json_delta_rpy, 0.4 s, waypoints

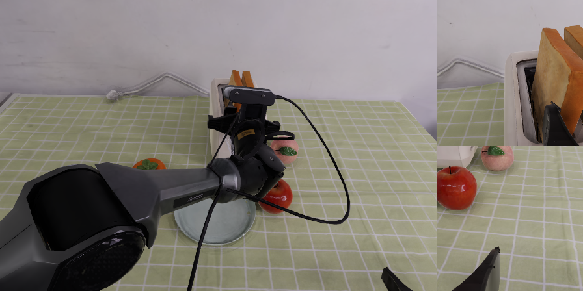R 171 -279 131, 92 11 -37, 11 -99 0, 100. L 501 -25 193, 99 7 -15, 4 -99 -14, 29. Camera 10 31 532, 74 -2 -68, -1 -100 2

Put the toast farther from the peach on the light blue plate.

{"left": {"position": {"x": 34.2, "y": 4.1, "z": -6.2}, "rotation": {"roll": 0.1, "pitch": 0.6, "yaw": -0.6}, "grip": 0.24}}
